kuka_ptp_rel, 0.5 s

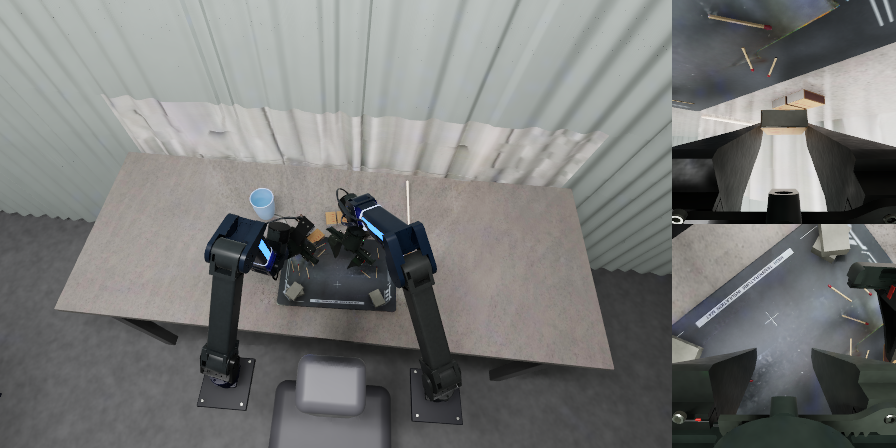R joints 27 139 103 -60 -19 64, 348 -10 102, -27 25 -93, 62 79 3, 50. L joints -12 130 48 43 21 18, 428 95 74, 60 -51 -62, 65 76 0, 36. Camera -100 -21 1161, 48 3 -88, 6 -100 0

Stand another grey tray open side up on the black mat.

R: PTP_REL {A1 -0.66, A2 -1.99, A3 -6.73, A4 -0.20, A5 5.32, A6 -21.43}
R: GRIP(50.9)
L: PTP_REL {A1 -5.85, A2 5.72, A3 8.69, A4 -0.39, A5 -20.21, A6 -16.23}
L: GRIP(25.8)
